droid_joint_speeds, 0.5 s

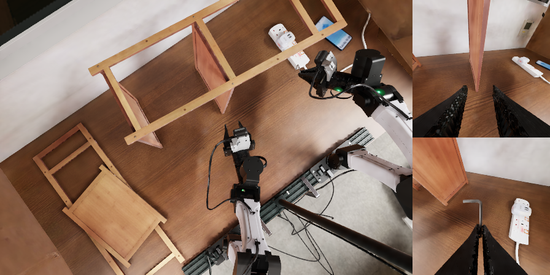R joints -23 68 44 -19 -37 -26, 337 -279 182, 76 33 -55, 36 -93 -6, 3. L joints -43 87 28 42 -18 -10, 337 11 153, 88 -39 -28, -38 -92 9, 45. Camera 293 165 950, 8 -7 -99, -59 -80 1

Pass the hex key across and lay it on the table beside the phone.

[-0.20, 0.40, 0.38, -0.33, 0.26, -0.22, 1.00, -0.17, 0.38, 0.24, 0.06, -0.51, -0.06, 0.51]
